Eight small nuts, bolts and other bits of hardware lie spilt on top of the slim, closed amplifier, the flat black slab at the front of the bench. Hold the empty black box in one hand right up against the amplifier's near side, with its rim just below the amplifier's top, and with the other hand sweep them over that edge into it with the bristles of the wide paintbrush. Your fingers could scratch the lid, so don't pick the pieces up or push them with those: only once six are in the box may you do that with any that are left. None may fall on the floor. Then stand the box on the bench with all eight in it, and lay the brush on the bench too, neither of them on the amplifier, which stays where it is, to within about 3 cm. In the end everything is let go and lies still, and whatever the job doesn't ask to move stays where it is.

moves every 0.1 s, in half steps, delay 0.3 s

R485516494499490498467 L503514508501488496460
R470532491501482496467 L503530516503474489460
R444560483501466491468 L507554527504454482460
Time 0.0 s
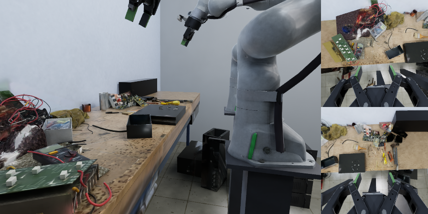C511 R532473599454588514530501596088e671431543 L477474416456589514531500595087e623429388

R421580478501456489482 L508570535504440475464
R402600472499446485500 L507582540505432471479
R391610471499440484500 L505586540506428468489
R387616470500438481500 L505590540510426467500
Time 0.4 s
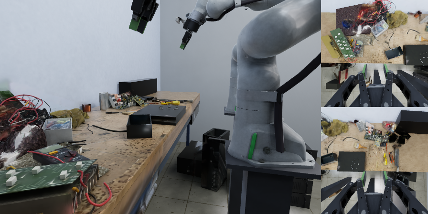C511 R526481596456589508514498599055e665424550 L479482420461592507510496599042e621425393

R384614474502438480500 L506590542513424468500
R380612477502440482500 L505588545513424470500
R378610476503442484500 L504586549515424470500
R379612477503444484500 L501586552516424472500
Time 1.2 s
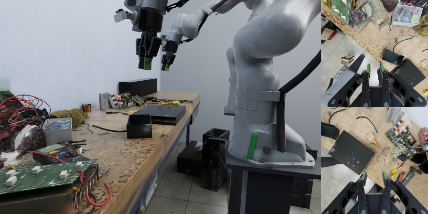C511 R500514587472595488456499590055e622405570 L483508432487599499442494581035e604413408

R380622483511452490500 L497608560525424479500
R380624483512452492500 L501614559525424481500
R382626483512454492500 L505620558526424483500
R387620479510456492500 L506624557527424485500
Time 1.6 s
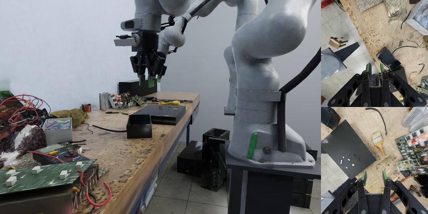C511 R485532583482597484434500575055e592406566 L483523440498600507416494553035e590407411

R394614479506458492500 L508624554527426487500
R410594482502466493500 L510610549523436488500
R423574486500472494500 L511596545519444487500
R448540490497482497500 L508564531510464492500
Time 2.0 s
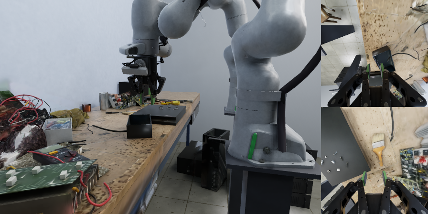C511 R469552580491599489416498555055e566417557 L484543449499597524401496513035e570404412

R466514492494490500500 L501534521505480496500
R481496494492496503500 L492508515504490499500
R489488493492500503500 L489494512503494501500
R493488492492500501500 L491492510
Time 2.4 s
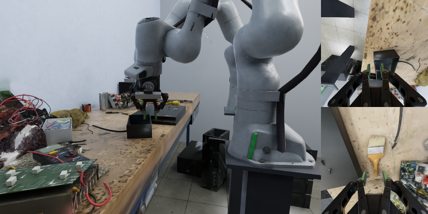C511 R463561579495599491412499547055e556425555 L486553452499596528400501496035e558404413

R496488489492500501500 L494492508
R496490489494500500500 L496494506
R497492492 L497496505
R501494496 L499496503
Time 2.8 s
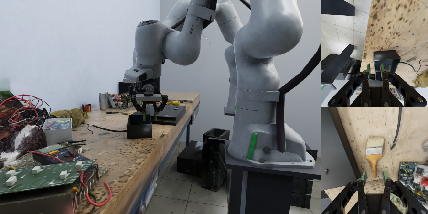C511 R462561579494599490411500546055e555426555 L485553453499596529400501494035e555404413

R503496497
R504496499
R504498499
hold
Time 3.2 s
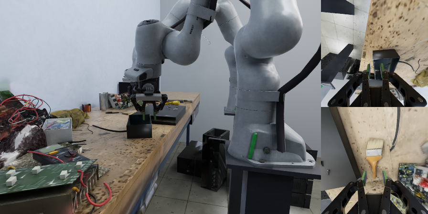C511 R461560579494599488411500546055e555426555 L485553454498596529400500493035e556404413

R504500501
R504502501
R504502501
R504502501
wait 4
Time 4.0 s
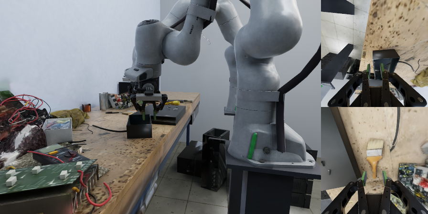C511 R461560578494599488411501546055e555425556 L485553454498596529400500493035e556404413

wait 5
R503516503 L508516506500498500500
R508532504 L513530515500494500500
R508544504501502502500 L514544516
R504550505 L512558517
R498552507 L508568516
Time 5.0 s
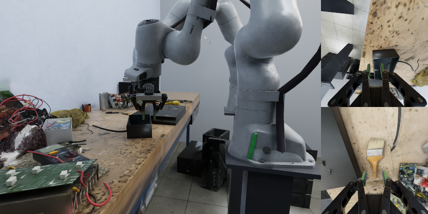C511 R462560578495599488411501546055e555425556 L485553455497595530400500491035e555404413

R494550506 L501574516
R490544508 L494574521
R487540506 L489572525
R487530506 L490558520
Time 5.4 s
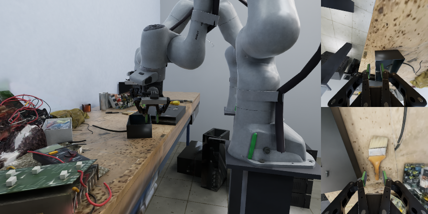C511 R464566578494599487412501547055e554427556 L487559456496596529401499489035e549405415

R485522505 L491544518
R483518506 L492530513
R483516506 L492520509
R483516506 L494516506
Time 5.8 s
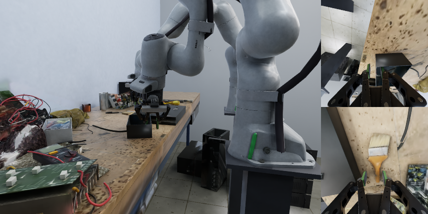C511 R465568578494599487412501547055e553428556 L487565458497596529401500489035e541408417

R483516506 L496516506
R485514505 L496516506
R487512504 L497514503
R491508503 L496510501
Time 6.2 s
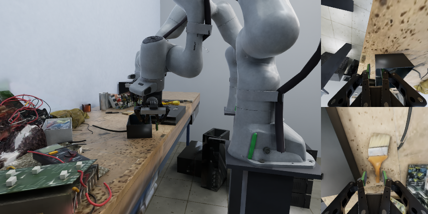C511 R464569578494599487412501547055e552429556 L487565459496596529401499489035e538409417

R494502500 L497506499
hold
R501496497 L499496498
R504496499 L499494498
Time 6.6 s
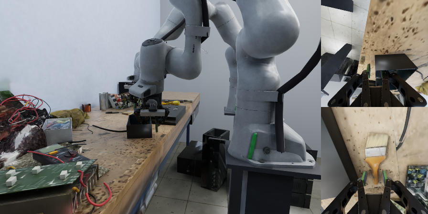C511 R463571579494599488412500547055e551430556 L486567459497596529400500490035e535410418

R504496499 L502494499
R506496498 L502494499
R506496498 L502494499
R506496498 L501496497
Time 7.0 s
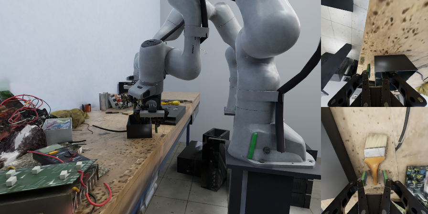C511 R462571579494599488412500547055e550430556 L486567459497596529400500490036e535410418

R506496498 L499496498
R506496498 L499496498
R506496498 L499496498
R506496498 L499496498
R506496498 L501496497
R504496499 L501496497
R504496499 L503498497
L503498497
L506500498
L506500498
L506500498
L504500499
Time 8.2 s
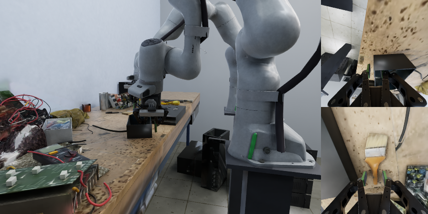C511 R463570579493599488412500547055e551430556 L486567459497596529400500490035e535410417

hold
hold
hold
hold
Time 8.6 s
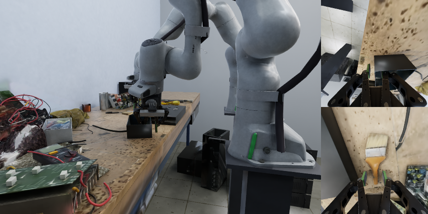C511 R463570579493599488412500547055e551430556 L486567459497596529400500490036e535410417

R500502500500500500460 L501500502501498497464
R500502500500500500460 L501500502501498497464
R500502500500500500460 L501500502502498499464
R501502502500500500461 L500500500500500500480
R501502502500500500476 L500500500500500500495
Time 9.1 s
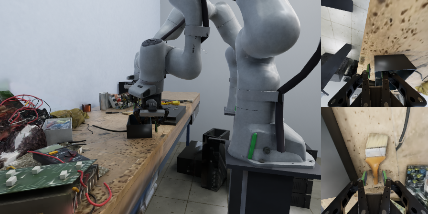C511 R463570579493599488412500547032e551430556 L486567459497596529401500490013e535410417

R504508501499500498488
R503508501
R500506500
R500506500
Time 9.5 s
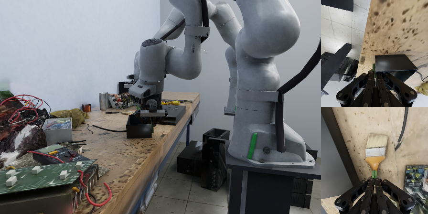C511 R463569579493599488412500547001e551429556 L486567459497596529401500490003e536409417

R500506500
R500506500
R500506500
R500506500
R500488500 L498472501
R500470500 L498444501
R500444500 L498408501
R501418502 L502380499
R503396503503502497500 L543388521499508503497
R509384501506506494500 L582408544497514505497
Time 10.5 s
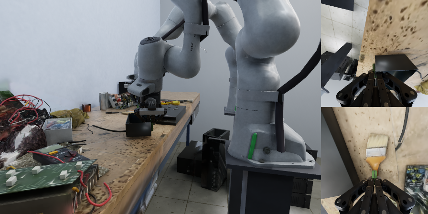C511 R463569578493599487412500547001e553428557 L485563460499595530401502490003e543408416

R522386490514518485500 L620446567497522505497
R531392479520528477500 L637474583495526504497
R539412472526534470500 L641492592497526503497
R537426471529538467500 L638498597499526503497
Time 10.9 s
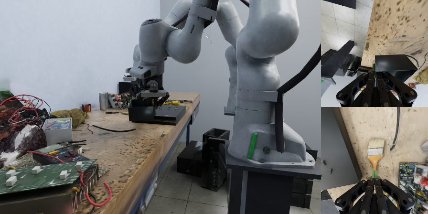C511 R463553578497599489414503550001e559422556 L496548468501595531400502497003e564404413

R532442475531538466500 L634500603501524502497
R525450481533540466500 L629498607503522501497
R523452486533540466500 L625496614503518503497
R520456491533540466500 L620494624503516503497
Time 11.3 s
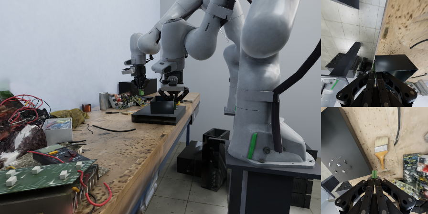C511 R471543571514599498425512565001e563419552 L519548482506595529401503512003e575404412

R516460492534540463500 L616494638505512503497
R515462493534538463500 L615498647504510501497
R512464492533538461500 L605518644504510499497
R511464490533538461500 L598536642504508494497
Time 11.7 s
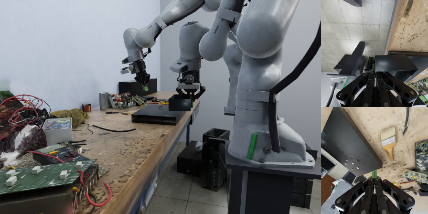C511 R477537567530595502440517578001e562420549 L535546494507596528402501520003e578404413

R513466487531538460500 L567566612506504492497
R513466483529538461500 L542588587506502487497
R513468477523540461500 L523602562508500485497
R512470473518540460500 L513610546506498487497
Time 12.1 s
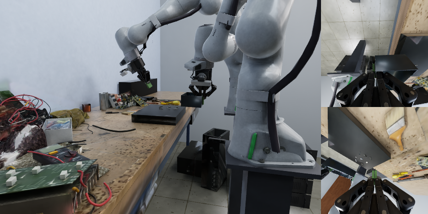C511 R483532563551586504460519590001e557426546 L548548509503596526403496525003e570405420

R513472470514542459500 L511608540505498490497
R513476468512542460500 L511602539506500494497
R514478466509542459500 L506582538507500496497
R516478465508540460500 L498564537507502496497
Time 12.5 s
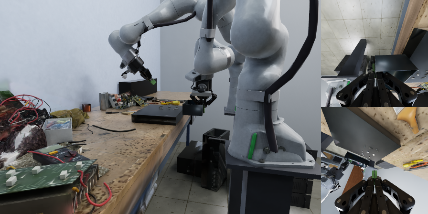C511 R490526558569572498482520596001e550433545 L549562512507596527403500524003e552410433

R516480465508538460500 L491548535506502498497
R516484465508538461500 L486536534506504498497
R511502469510532467500 L482524535506504500497
R506520475510526473500 L482516535506504500497
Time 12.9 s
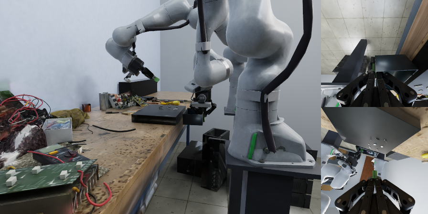C511 R495523552582555483506522597001e544441548 L549571512509596527403502523003e543416442

R501532483509516482500 L482512534506504500497
R496540489509508490500 L482512534506504500497
R492528494511504494500 L487514530506504500497
R488516496511504496500 L490514527506504498497
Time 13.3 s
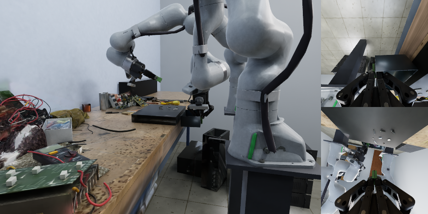C511 R498524549586543471522520595001e540446551 L546572514508596527403502523003e541418444

R485506494510504499500 L492514528506504498497
R484502497511504501500 L492514528506502498497
R484502497511504501500 L492514528
R486502496511504501500 L494514527
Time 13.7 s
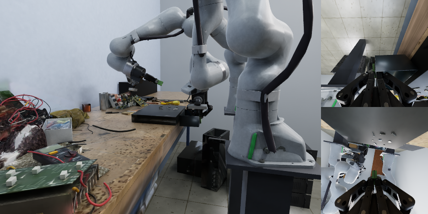C511 R499527548587540470523520595001e539449551 L545572514508596527403501523003e541418444

R489502497508502499500 L494514525
R491504499 L495512523
R496506499 L494510521
R498504501 L493506517
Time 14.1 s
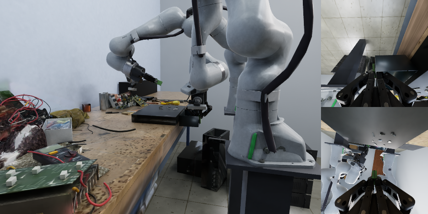C511 R498527548586542471524517595001e539449551 L545573515509596528403502524003e540419445

L492502515
L491500511
R503494501 L491498511
R503494501 L491498511
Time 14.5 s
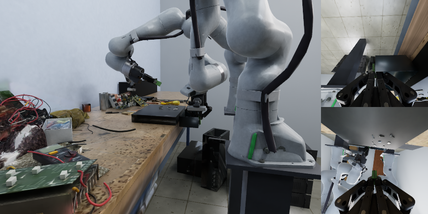C511 R497528548586542471524515596001e538450551 L545574516509595528403502524003e538420446

R502496499 L491498510
L491498510
L491498510
R492502509499490511540 L492498509
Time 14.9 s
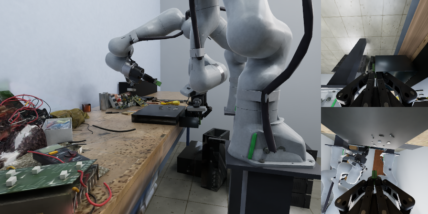C511 R497528548586542471525515596001e538451551 L546574516510595529403502524003e538421446

R483508518501482521540 L492498509
R469516534500466538540 L492498509
R463520546502454550531 L492498509
R461520553502446556519 L492496509
R463518553503442558508 L492496509
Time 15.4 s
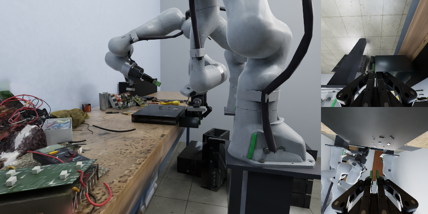C511 R494529549584547474520518596025e539449550 L546574516510595529403502524003e538421446

R468518557498442558500 L492496509
R473520558496442556500 L492496509
R478524560493440555500 L492496509
R481528561491440554500 L492496509
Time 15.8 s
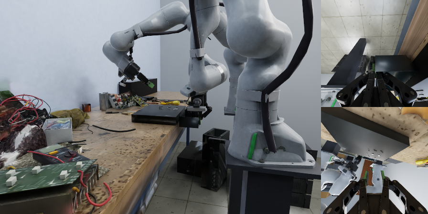C511 R484533556570571494490518598045e544442547 L546574516510595529403502524003e538421446

R482532559486440553500 L492496509
R481532557484438554500 L492496509
R480536555479438551500 L492496509
R482536553477436550500 L492496509
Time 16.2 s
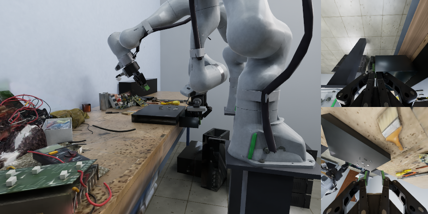C511 R475539563546588506461514591045e552431546 L546574516510595529403502524003e538421446

R480540549474436549500 L492496509
R479542543470438548500 L492496509
R475552534467440547500 L492496509
R473560532468442544500 L492496509
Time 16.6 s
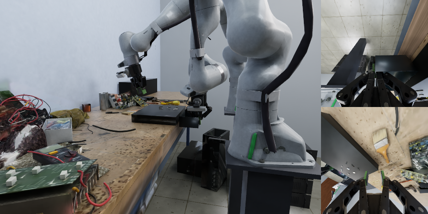C511 R468545573519598505435509575045e558424550 L546574516510595529403502524003e538421446

R484572520479454532500 L492496509
R492582509488468521500 L492496509
R499580496496478512500 L492496509
R497578486500484506500 L492498509
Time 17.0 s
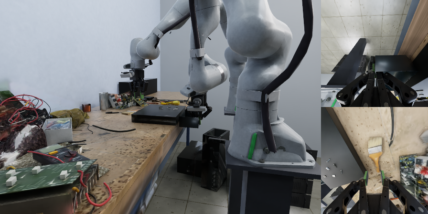C511 R463554579498599490417504556045e558423557 L546574516510595529403502524003e538421446

R499554485502486506500 L492496509
R498530488502488506500 L492496509
R495510491502488506500 L492496509
R494498494501488504500 L492496509
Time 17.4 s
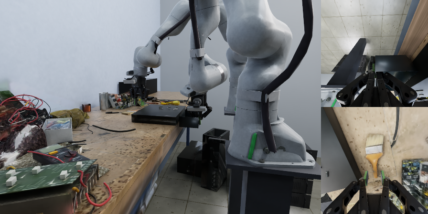C511 R463566580495599487415502553045e554426560 L546574516510595529403502524003e538421446

R496496493501488504500 L492496509
R496498495501488504500 L492496509
R498498494501490504500 L492496509
R501500496501494502500 L492496509
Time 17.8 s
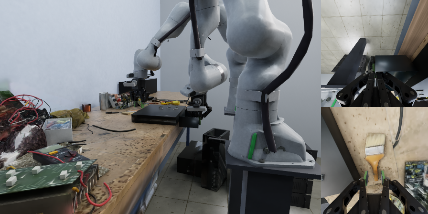C511 R463567580495599488415502552045e553428560 L546574516510595529403502524003e538421446

L492496509
R504500501 L492496509
R504500501 L492496509
R504500501 L492496509
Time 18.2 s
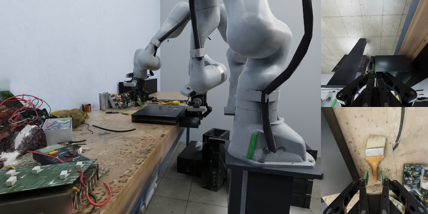C511 R462567579494599488413501548045e553428560 L546574516510595529403502524003e538421446

R504500501 L492496509
R504500501 L492496509
R504498501 L492496509
L492496509
L492496509
L492496509
L492496509
L492496509
L492496509
L492496509
L492496509
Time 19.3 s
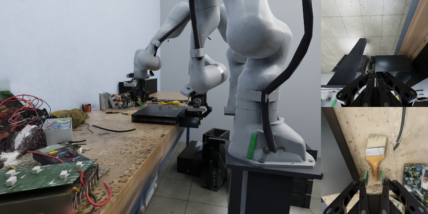C511 R463567579494599488413501548045e553427560 L546574516510595529403502524003e538421446

L492496509
L492498509
L492496509
R498508501 L492496509
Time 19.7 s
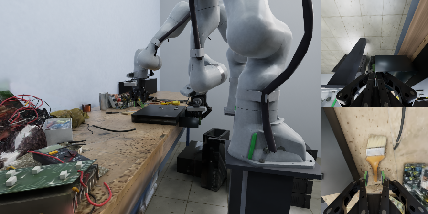C511 R463567579494599487413501548045e553427560 L546574516510595529403502524003e538421446

R498512501 L492496509
R496516499 L492496509
R494520500 L492496509
R494522502 L492496509
R492524503 L492496509
R493526504 L492496509
R491526505 L492496509
R491526503 L492496509
